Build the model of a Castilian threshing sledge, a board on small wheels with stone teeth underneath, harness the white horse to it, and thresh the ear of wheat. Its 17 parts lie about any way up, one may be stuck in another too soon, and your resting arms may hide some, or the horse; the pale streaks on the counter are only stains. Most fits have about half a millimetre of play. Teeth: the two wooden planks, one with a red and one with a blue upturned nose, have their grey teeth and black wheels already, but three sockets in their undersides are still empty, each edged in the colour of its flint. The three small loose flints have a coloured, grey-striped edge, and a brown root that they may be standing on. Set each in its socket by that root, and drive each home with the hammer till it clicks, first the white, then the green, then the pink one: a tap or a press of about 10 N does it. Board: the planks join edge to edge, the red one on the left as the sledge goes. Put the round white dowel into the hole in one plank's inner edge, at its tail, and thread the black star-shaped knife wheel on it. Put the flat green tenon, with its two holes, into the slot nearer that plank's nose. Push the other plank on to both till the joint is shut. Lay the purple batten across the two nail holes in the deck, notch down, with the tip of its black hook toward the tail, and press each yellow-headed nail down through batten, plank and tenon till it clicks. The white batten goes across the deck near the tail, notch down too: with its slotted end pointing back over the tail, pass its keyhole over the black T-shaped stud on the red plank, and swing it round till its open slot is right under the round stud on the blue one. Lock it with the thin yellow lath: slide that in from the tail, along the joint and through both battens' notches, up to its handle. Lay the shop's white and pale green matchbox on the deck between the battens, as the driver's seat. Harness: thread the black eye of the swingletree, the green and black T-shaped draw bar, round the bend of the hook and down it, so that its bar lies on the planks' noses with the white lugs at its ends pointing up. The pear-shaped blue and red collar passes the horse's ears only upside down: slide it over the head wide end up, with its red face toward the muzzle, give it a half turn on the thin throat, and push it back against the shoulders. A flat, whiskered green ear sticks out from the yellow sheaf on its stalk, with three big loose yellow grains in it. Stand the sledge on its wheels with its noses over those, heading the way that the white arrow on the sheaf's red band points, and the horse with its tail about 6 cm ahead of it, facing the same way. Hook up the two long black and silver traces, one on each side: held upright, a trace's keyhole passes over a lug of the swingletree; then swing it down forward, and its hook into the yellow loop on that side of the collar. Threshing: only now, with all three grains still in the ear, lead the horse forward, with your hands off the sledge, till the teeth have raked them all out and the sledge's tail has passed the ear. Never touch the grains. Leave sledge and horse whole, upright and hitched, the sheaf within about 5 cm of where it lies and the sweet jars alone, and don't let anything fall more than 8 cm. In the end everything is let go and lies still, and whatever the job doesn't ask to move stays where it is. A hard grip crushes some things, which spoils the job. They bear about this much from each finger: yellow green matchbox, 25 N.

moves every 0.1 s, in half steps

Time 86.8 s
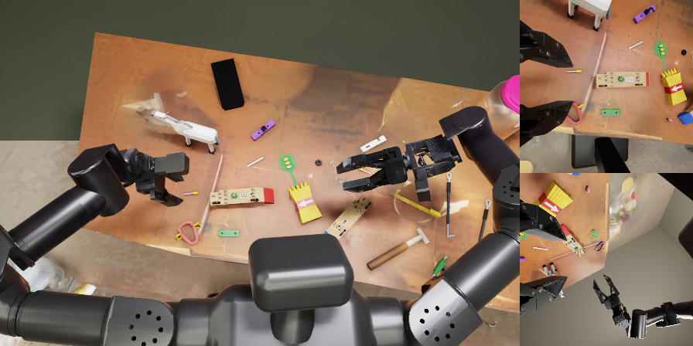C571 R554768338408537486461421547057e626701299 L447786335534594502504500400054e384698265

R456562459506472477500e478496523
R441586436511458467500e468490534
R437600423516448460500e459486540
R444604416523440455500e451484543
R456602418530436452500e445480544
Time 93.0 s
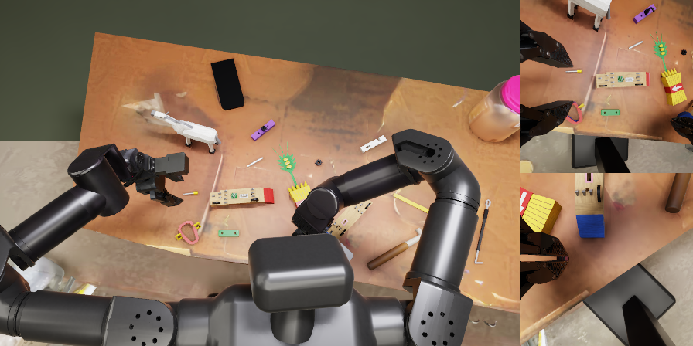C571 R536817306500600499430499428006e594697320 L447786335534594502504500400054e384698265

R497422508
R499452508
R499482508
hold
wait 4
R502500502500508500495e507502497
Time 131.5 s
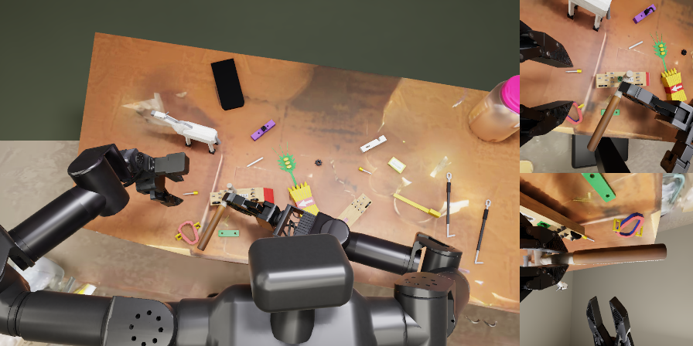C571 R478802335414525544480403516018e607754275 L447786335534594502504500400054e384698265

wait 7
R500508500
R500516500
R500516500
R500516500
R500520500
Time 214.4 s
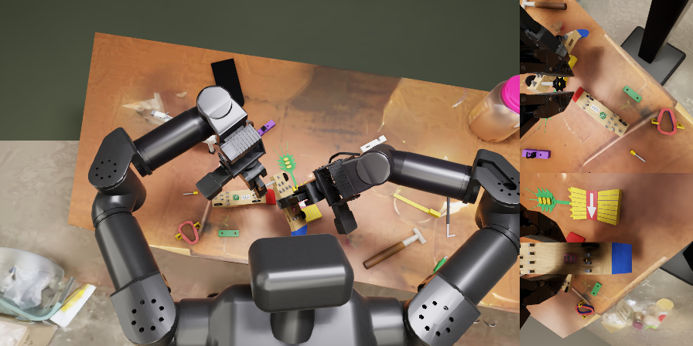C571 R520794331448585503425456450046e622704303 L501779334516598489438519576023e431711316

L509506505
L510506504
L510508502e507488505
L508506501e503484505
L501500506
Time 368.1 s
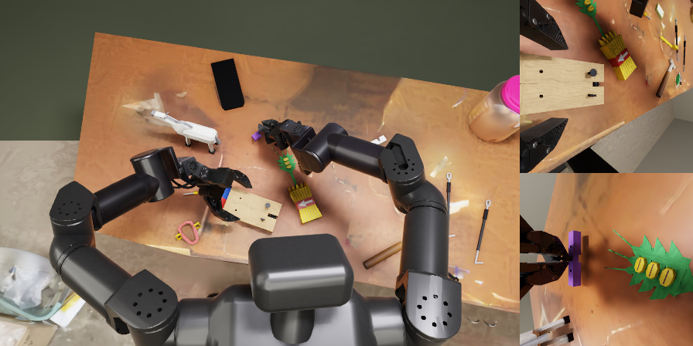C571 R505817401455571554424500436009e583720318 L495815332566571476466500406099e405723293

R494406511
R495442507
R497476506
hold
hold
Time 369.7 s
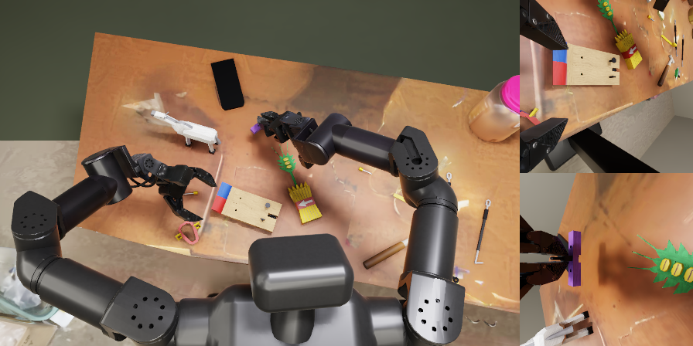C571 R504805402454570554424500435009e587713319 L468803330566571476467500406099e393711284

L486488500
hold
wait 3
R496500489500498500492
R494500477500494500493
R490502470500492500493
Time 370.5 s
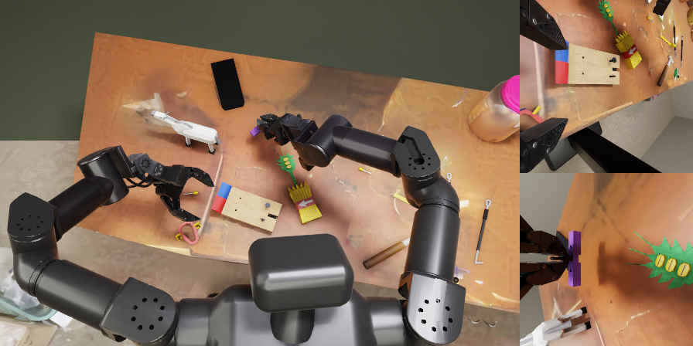C571 R504805400453571553425500434009e588713319 L467802329566571477467500406099e393710283

R490500472500494500493
R488500472502494500493
R488500472502494500493
R492502474500494500493
R490500476500494500493
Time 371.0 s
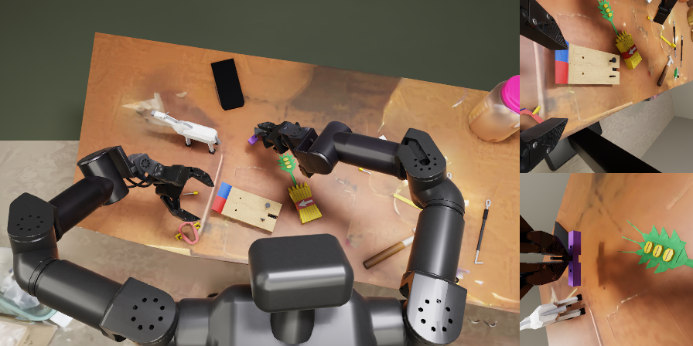C571 R502806392450571550428500430009e591713319 L467802329566571477467500406099e393710283

R490498474500494500493
R488498472500492500493
R490500472502492500492
R488500472502494500492
R488500470500494500492
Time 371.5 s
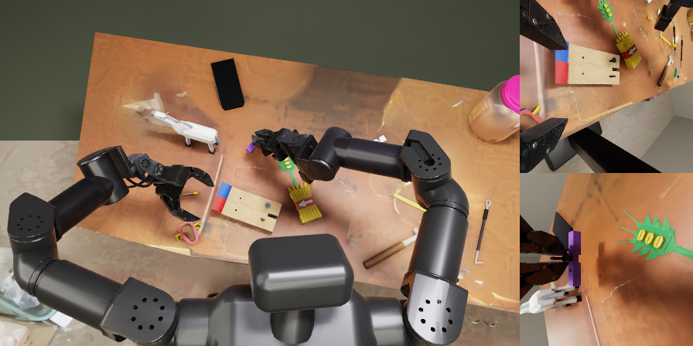C571 R500806386448571548432500427009e593712318 L467802329566571477467500406099e393710283

R490500474500494502493
R492500476500494500493
R490500474500494500492
R488500470502492500492
R490500472502492500493
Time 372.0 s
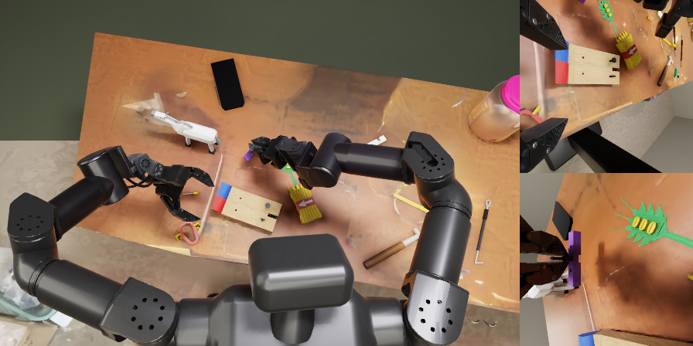C571 R498806379445570545437500423009e595712317 L467802329566571477467500406099e393710283

R490500470500494500493
R488500472500494500493
R492500476
R492500476502494500493
R490498474502492500492
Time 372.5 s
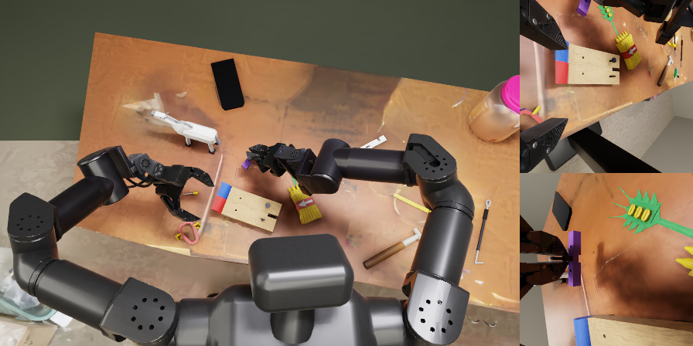C571 R496807373443570542441500420009e596712317 L467802329566571477467500406099e393710283

R490500470500492502492
R488498472500494502492
R490500472500494500493
R488500470500492500492
R492500476
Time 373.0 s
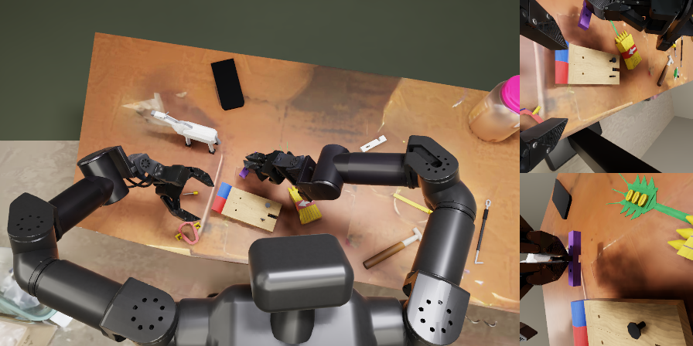C571 R493807366440570539445500416009e597712317 L467802329566571477467500406099e393710283

R492500474500494500493
R490500472502494500493
R490500470502494500493
R488500470500492500493
R489502468500492500492
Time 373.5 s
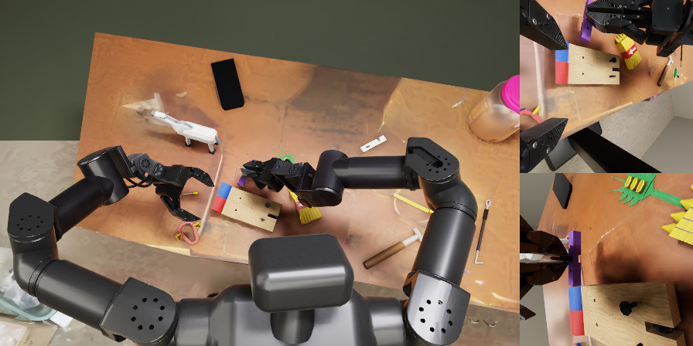C571 R491807359439570536450500414009e598712316 L467802329566571477467500406099e393710283

R488500470500492500493
R490500474
R492500476500494500493
R490500472500494500492
R488500470500494500493
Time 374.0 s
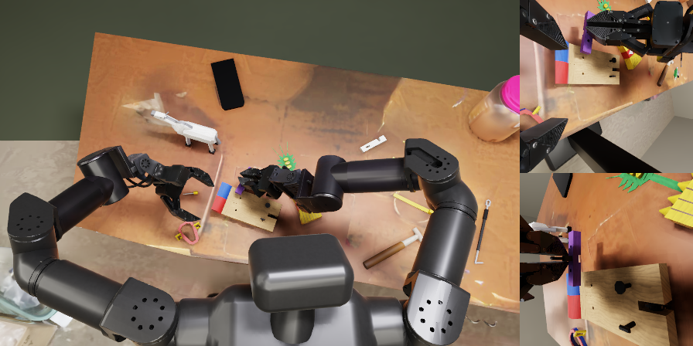C571 R489807353437571532454500411009e598712316 L467802329566571477467500406099e393710283

R488500470502492500493
R490500470502492500492
R490500470500494500493
R490500474500494502493
R492500485
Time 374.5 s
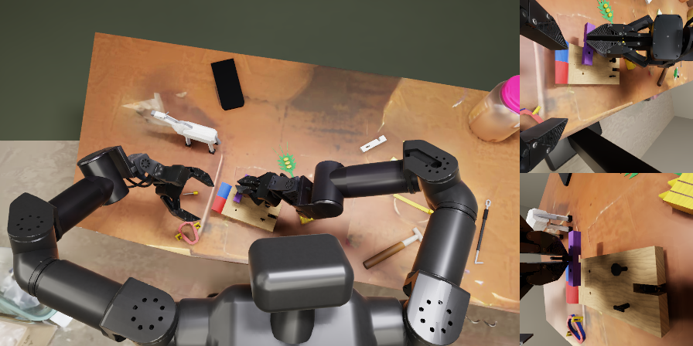C571 R488807347435570530459500409009e598712316 L467802329566571477467500406099e393710283

R494500485
R493500481500496500492
R491502478
R493502481500496500492
R491500480
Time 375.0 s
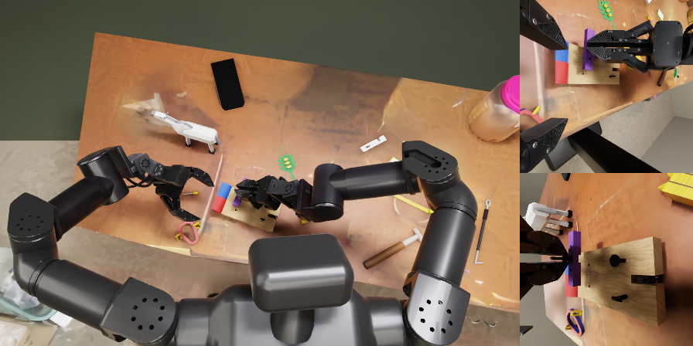C571 R487807343435570528460500408009e598712316 L467802329566571477467500406099e393710283

R493500483500496500493
R493500483
R492500485500496500493
R492500485
R492500487500496500493
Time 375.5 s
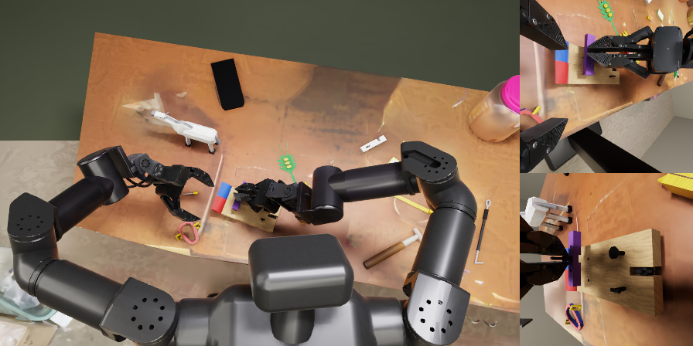C571 R486807341434570527462500407009e598712316 L467802329566571477467500406099e393710283

R492500487
R492500487500496502493
R494500487
R494500487
R494500489500496500493
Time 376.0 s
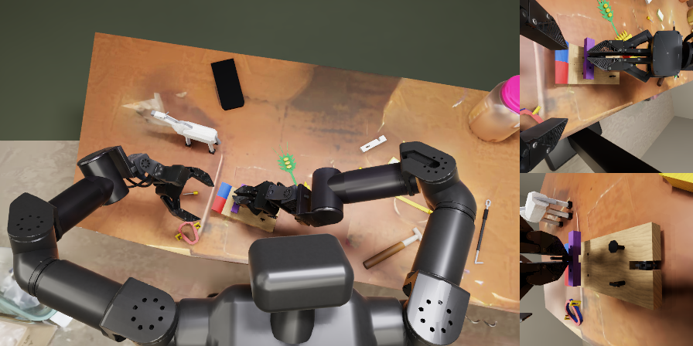C571 R485807339434570525464500407009e597712316 L467802329566571477467500406099e393710283

R494500489
R494500489
R494498489
R494500487
R495500491
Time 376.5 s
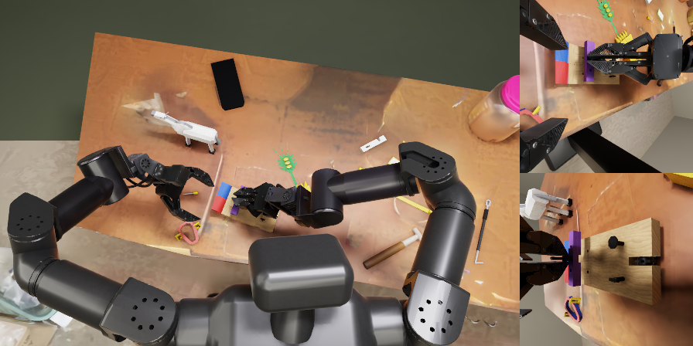C571 R485807337434570525465500406009e597712316 L467802329566571477467500406099e393710283

R495500493
R495500493
R495500493
R495500493
R497500495
hold
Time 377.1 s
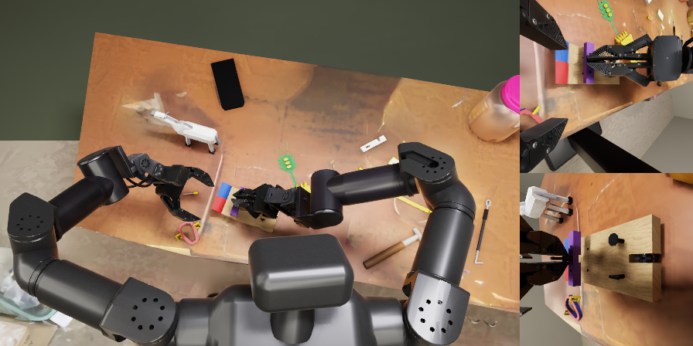C571 R484807337433570525465500406009e597712317 L467802329566571477467500406099e393710283

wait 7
R500504500
R500508500
R500510502
R500506502
R500506502
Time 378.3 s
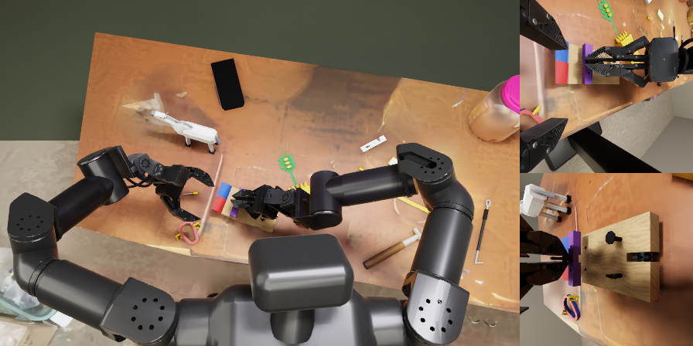C571 R484809336433570525465500406009e596713316 L467802329566571477467500406099e393710283

R500506502
R500508500
R500508500
R502508502
R502508502
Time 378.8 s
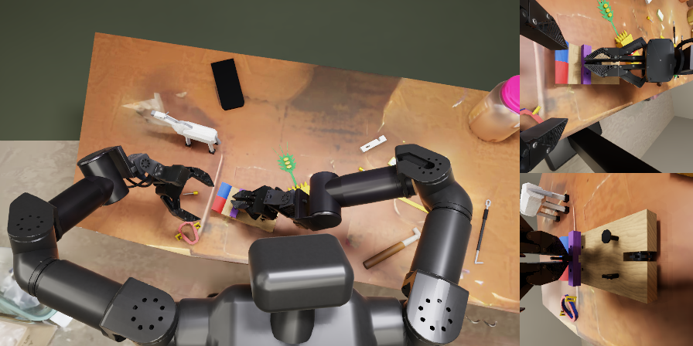C571 R484810336433570525465500406009e596714316 L467802329566571477467500406099e393710283

R500508502
R500506500
R500506500
R502506502
R502506502
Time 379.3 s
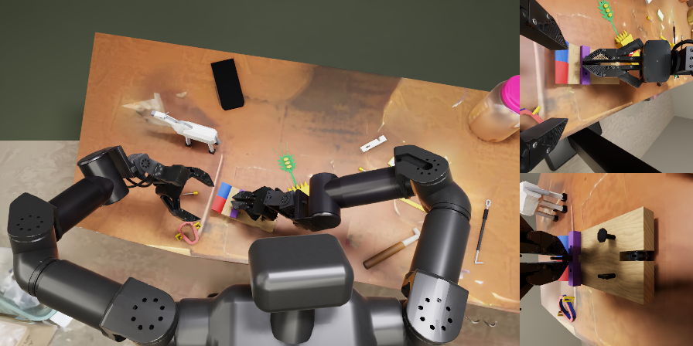C571 R484812336433570525465500406009e596715316 L467802329566571477467500406099e393710283

R500504502
hold
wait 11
R500500500500498500514
R500500500500498500510
R502500502502500500508
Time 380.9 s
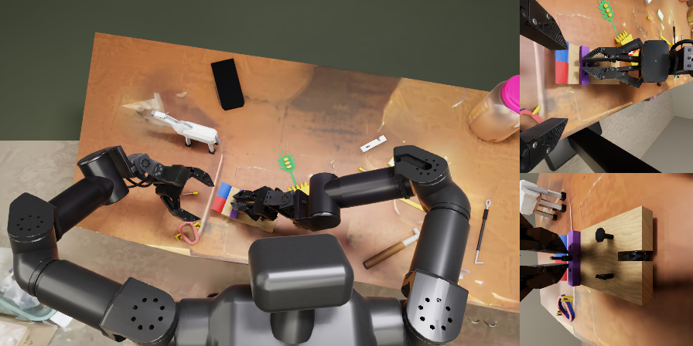C571 R484812336433570524466500406016e596715316 L467802329566571477467500406099e393710283

hold
hold
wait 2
R511480496
R521462493
R518456501500500500518
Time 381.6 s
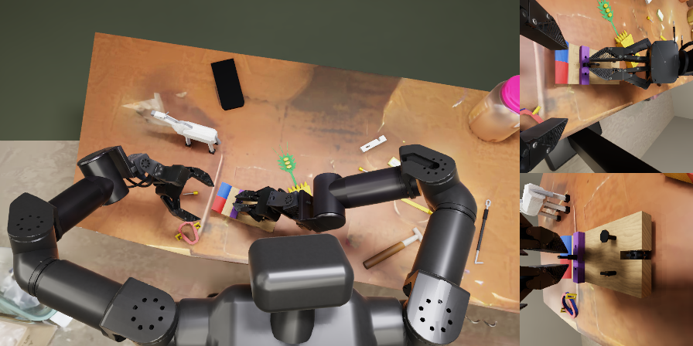C571 R486809335433570524466500406017e598713316 L467802329566571477467500406099e393710283

R508458503500500500518
R499474504500500500513
R499490504500500500505
R501498504
R502498502
R501498504
R501498504
R501498504
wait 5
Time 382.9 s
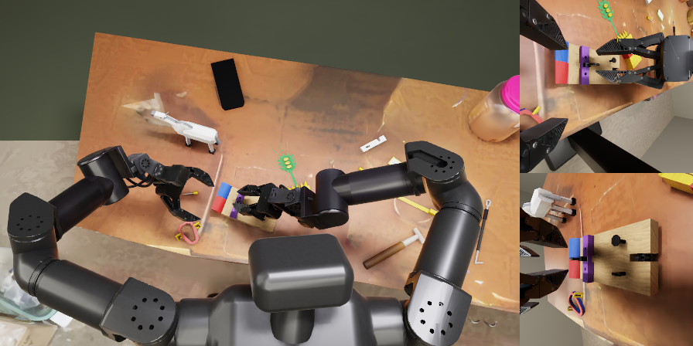C571 R487804335433570524466500406035e600710316 L467802329566571477467500406099e393710283

hold
R512498504500512498500
R523494506498522498500
R520494499496520497500
R522496501496520497500
R522496503498522498500
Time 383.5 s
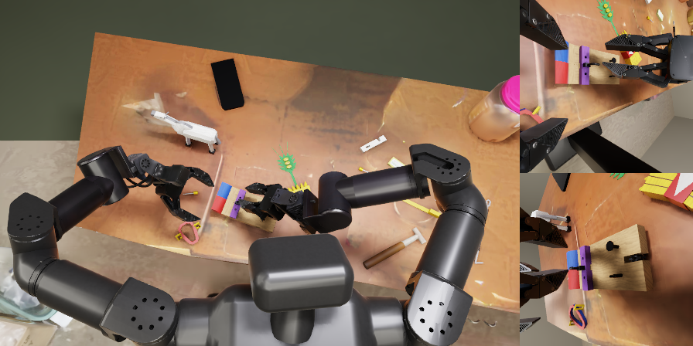C571 R493803338440572535450500414035e603710315 L467802329566571477467500406099e393710283

R522498501498520498500
R520498499496520499500
R524496504496524499500
R522498503496522497500
R520498501496522497500
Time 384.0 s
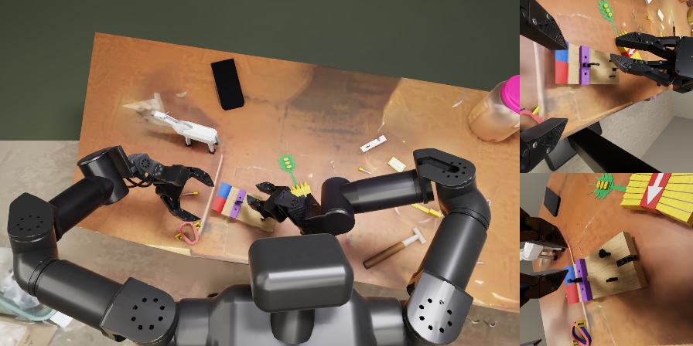C571 R499802340451575545433500426035e605712313 L467802329566571477467500406099e393710283

R522498503496524499500
R520498501496520499500
R522498501496520499500
R524498504496524499500
R522500503496522497500
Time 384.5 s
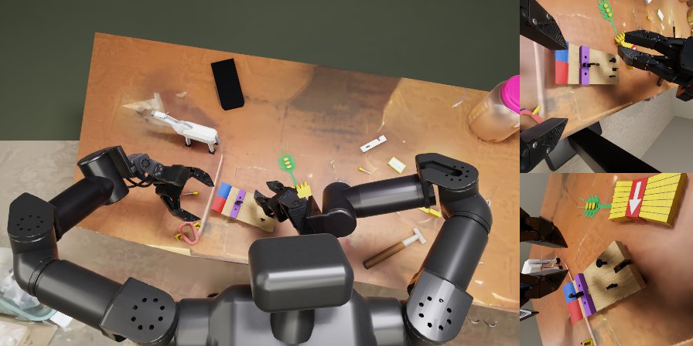C571 R506801342463577552419500442035e607715311 L467802329566571477467500406099e393710283

R520500501496522497500
R522498503496524499500
R520500501496520501500
R522502503496520499500
R526502504496524499500
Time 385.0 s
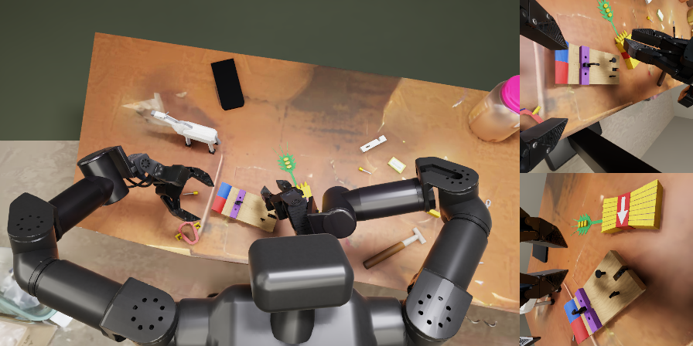C571 R513801344475579556408500460035e608717310 L467802329566571477467500406099e393710283

R520500501496522499500
R522502501496522499500
R522500503496524499500
R520502501496520501500
R520500503496520501500
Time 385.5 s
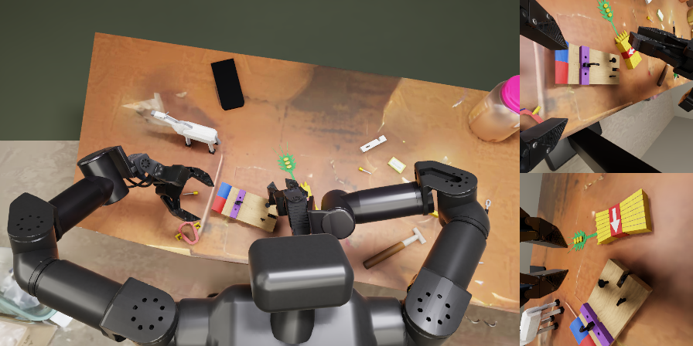C571 R518801346486580558403500477035e608720309 L467802329566571477467500406099e393710283

R528502504494524499500
R522502503496522499500
R522502503496522499500
R524504504494524501500
R519502505496522501500
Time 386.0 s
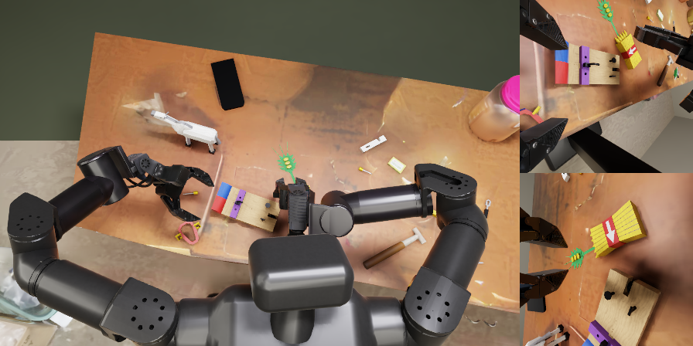C571 R526801348500583556400500501035e608722307 L467802329566571477467500406099e393710283

R521502505496522501500
R522504503496524501500
R520502503496522501500
R520504501496522501500
R523502506496524501500
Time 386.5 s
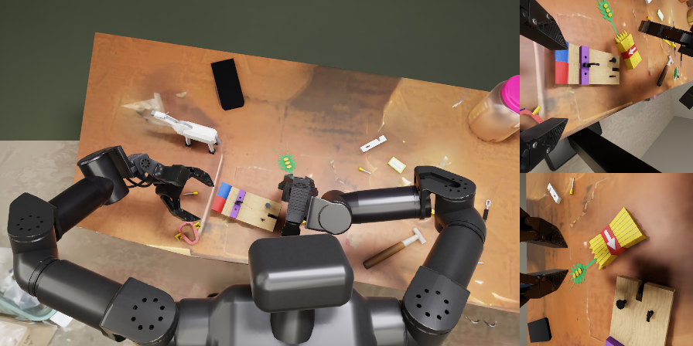C571 R533801350511585552402500522035e608724307 L467802329566571477467500406099e393710283

R520504503496522501500
R519504505496522501500
R522504503496524501500e493494507
R520504503496522501500e493490509
R519502505498520502500
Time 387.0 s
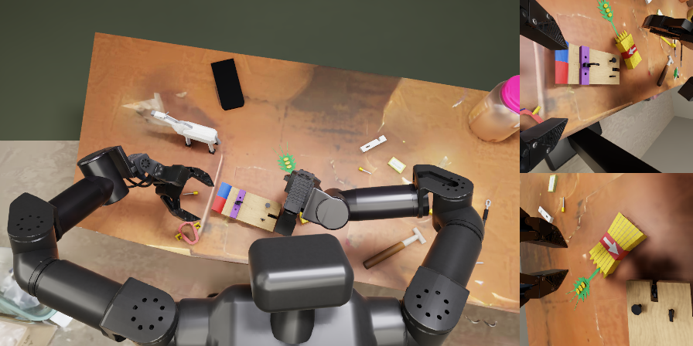C571 R539802351521587545409500542035e607724307 L467802329566571477467500406099e393710283

R523502508498522502500
R521504505496522501500
R522504503496522501500
R522504503497524504500e495490509
R520504503497522504500e494484511
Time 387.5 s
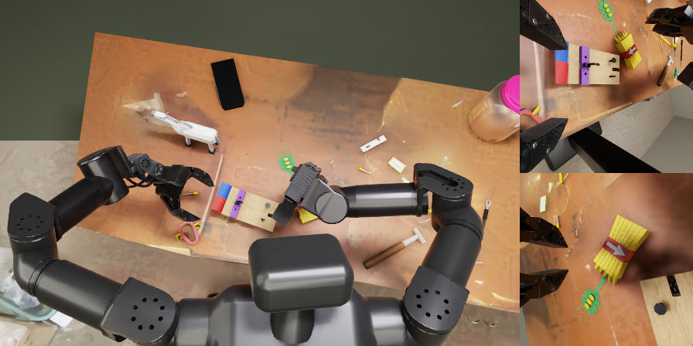C571 R546802353528589537420499560035e606724307 L467802329566571477467500406099e393710283

R523500510498520502500
R523502510498524502500
R521502507498522502500
R520506503495522503500e495488507
R524506504497524504500e494484511
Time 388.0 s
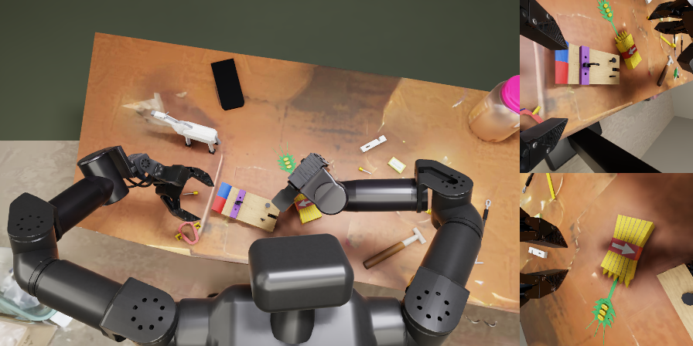C571 R552803354533590528435500576035e606723309 L467802329566571477467500406099e393710283

R521500511500520502500
R521502507498520502500
R523504508497524504500
R520506503497522504500e495488507
R522506503497524504500e494482511
